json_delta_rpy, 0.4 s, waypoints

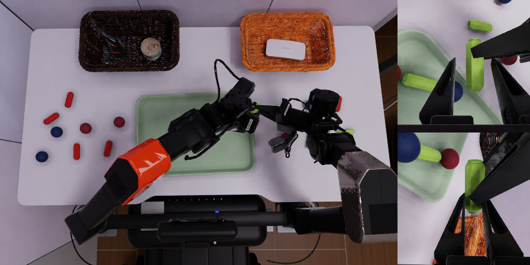R 328 -186 107, 39 84 -39, 29 29 91, 17. L 321 -167 109, 32 -68 -66, -61 -68 41, 37. Camera 145 -2 874, 15 -1 -99, -2 -100 0

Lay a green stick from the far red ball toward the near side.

{"right": {"position": {"x": 0.0, "y": -0.1, "z": -0.1}, "grip": 0.00}, "left": {"position": {"x": -1.4, "y": -0.6, "z": 0.0}, "rotation": {"roll": 0.0, "pitch": 0.0, "yaw": -0.1}, "grip": 0.34}}
